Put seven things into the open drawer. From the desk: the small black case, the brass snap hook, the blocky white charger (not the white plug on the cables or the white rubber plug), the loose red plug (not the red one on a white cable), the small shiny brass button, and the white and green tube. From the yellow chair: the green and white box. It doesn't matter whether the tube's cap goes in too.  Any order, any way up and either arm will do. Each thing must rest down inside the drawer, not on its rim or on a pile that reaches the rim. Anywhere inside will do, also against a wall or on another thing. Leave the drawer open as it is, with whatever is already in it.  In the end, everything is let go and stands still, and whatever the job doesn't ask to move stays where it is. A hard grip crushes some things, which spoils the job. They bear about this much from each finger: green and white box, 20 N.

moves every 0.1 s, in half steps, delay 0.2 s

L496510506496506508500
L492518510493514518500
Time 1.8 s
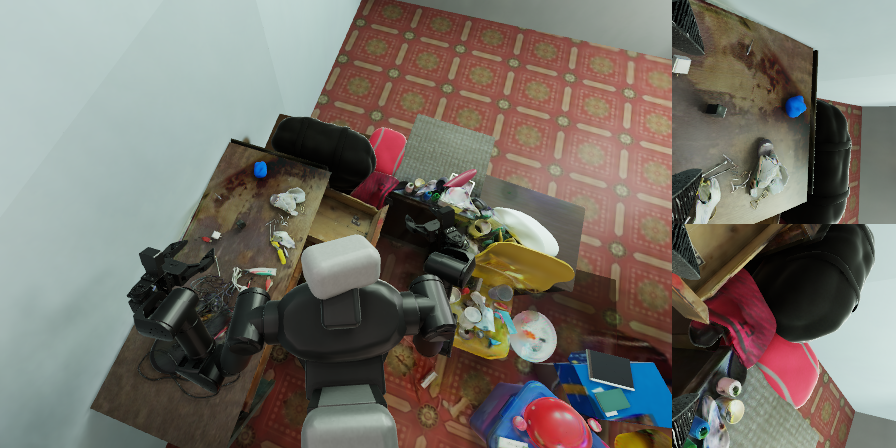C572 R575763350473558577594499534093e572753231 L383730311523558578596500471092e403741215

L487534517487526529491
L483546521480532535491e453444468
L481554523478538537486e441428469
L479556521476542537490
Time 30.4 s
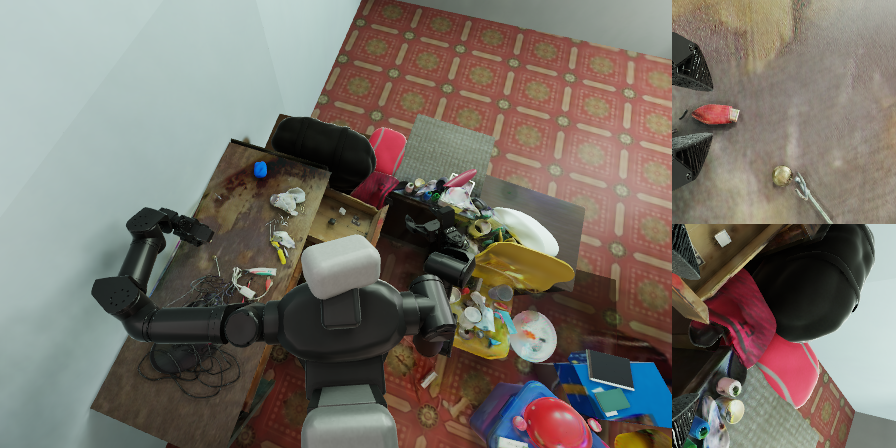C572 R575763350473558577594499534093e572753231 L354788329500600500464500407036e367688254

L498506498498500500463
L498502500500500500472
L500502498500500500482
L500502498500500500482
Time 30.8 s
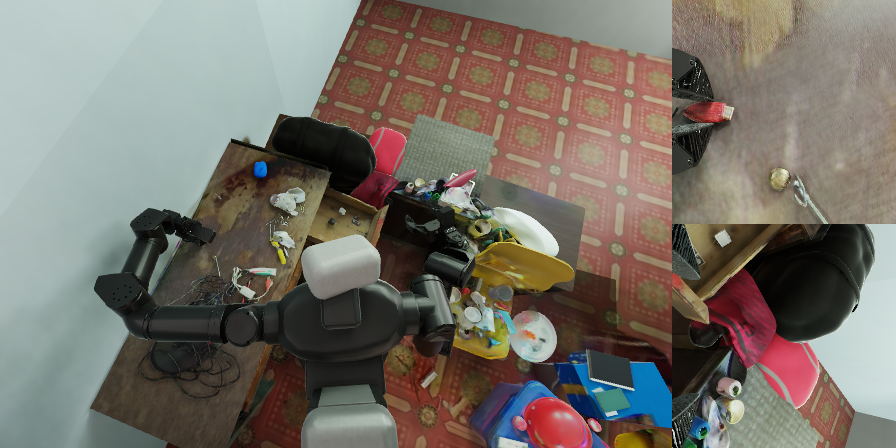C572 R575763350473558577594499534093e572753231 L354791329500600499464500407018e367688255

L500502498500500500482
L500492498
L500480498
L500458502
L502440508
L504438510
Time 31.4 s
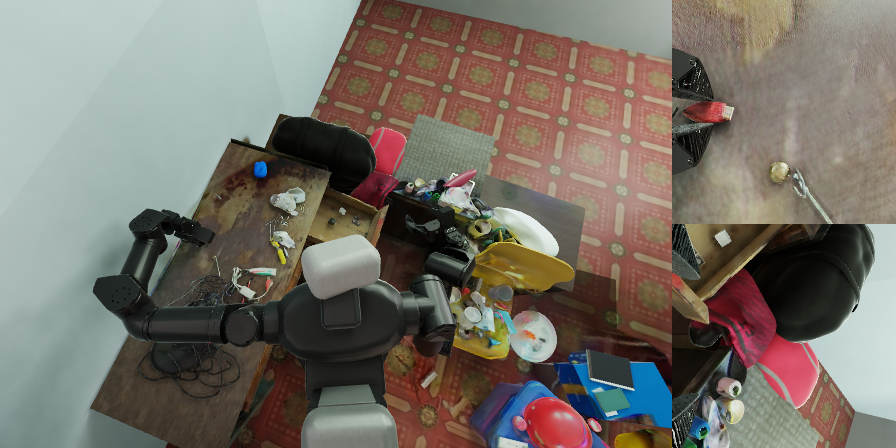C572 R575763350473558577594499534093e572753231 L354788327500600498464498407018e367688253

L504444508
L502468506
L502486506
L502496502
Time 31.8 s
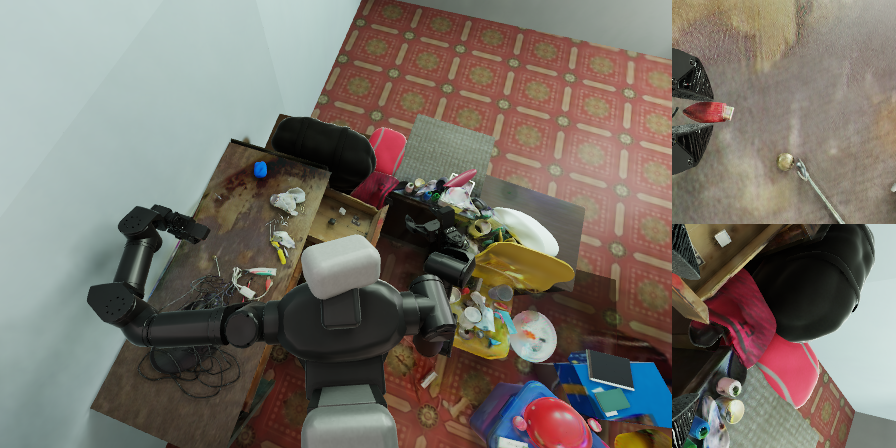C572 R575763350473558577594499534093e572753231 L354778328500600499465499407018e366687251

L502496502
L502496502
L502496504
L502496502
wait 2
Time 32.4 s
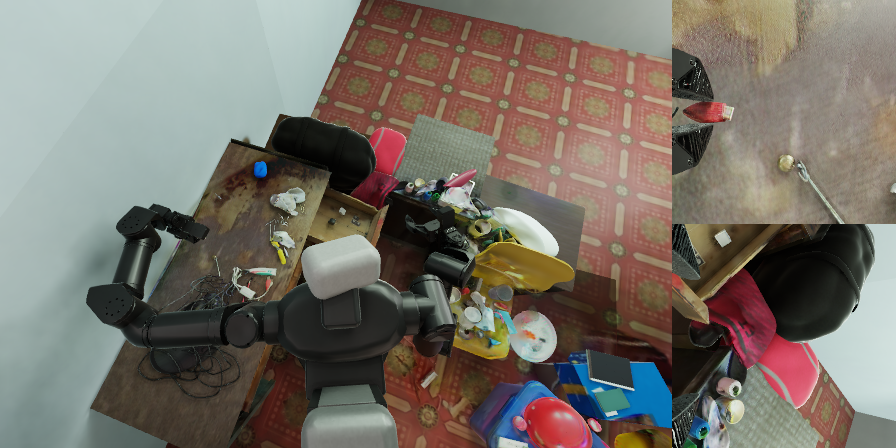C572 R575763350473558577594499534093e572753231 L354778328500600499464499407018e366687250

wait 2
L526494503
L550488506
L592488512502502502490
L617492516
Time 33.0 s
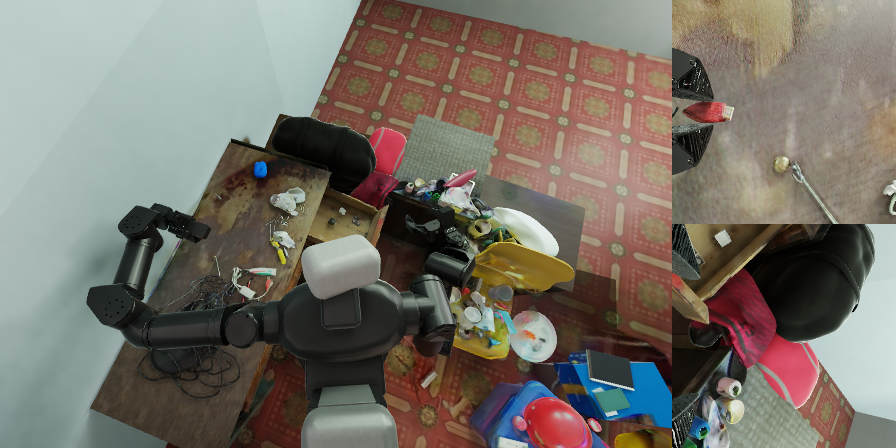C572 R575763350473558577594499534093e572753231 L359777329500600499465499406018e366687249

L637496516502506502490
L639500515502504504490
L644502513500504504490
L642504511500506504490
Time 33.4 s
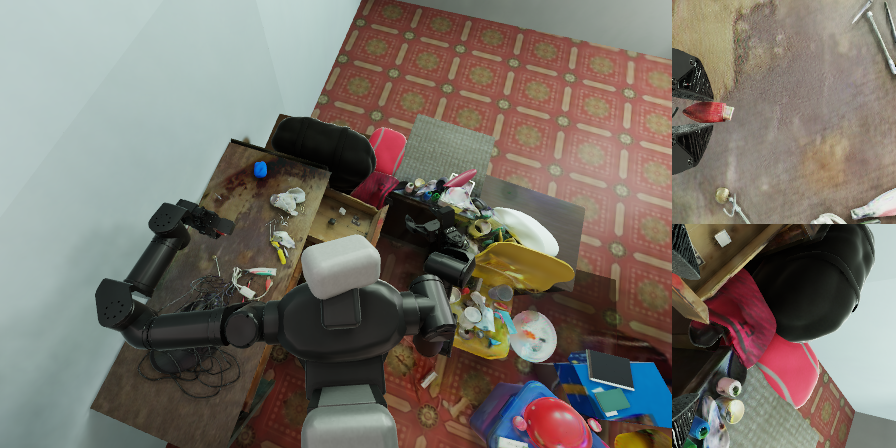C572 R575763350473558577594499534093e572753231 L383775333497600501466500406018e367687252

L642504511500506504490
L642504511
L642502511500506502490
L640502513500506504490
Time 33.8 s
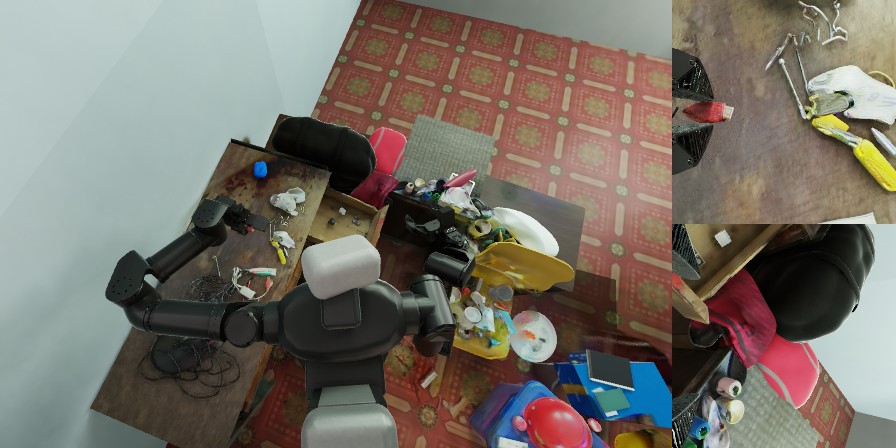C572 R575763350473558577594499534093e572753231 L411775336495600501465499406018e370685268

L642502513500506504490
L641502515
L643502515502504504490e600500621
L641502517e613506611
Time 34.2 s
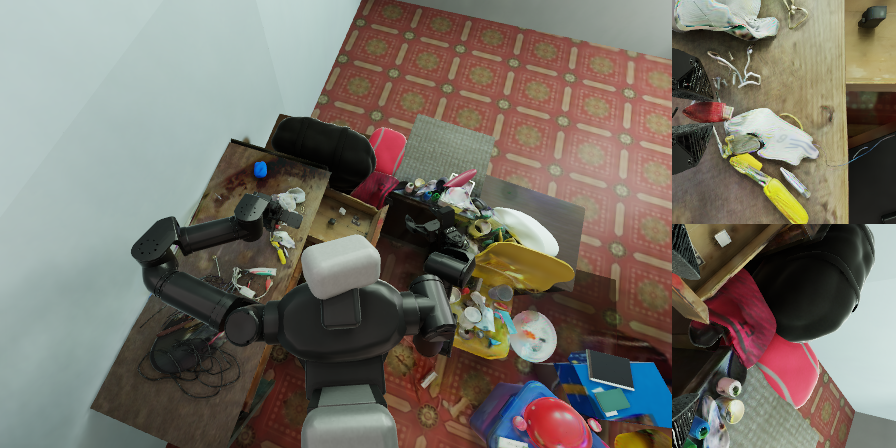C572 R575763350473558577594499534093e572753231 L439775339492600502464499407018e383684291

L641500519502504504490
L639500519
L641508517502504502490
L637516516502502504490
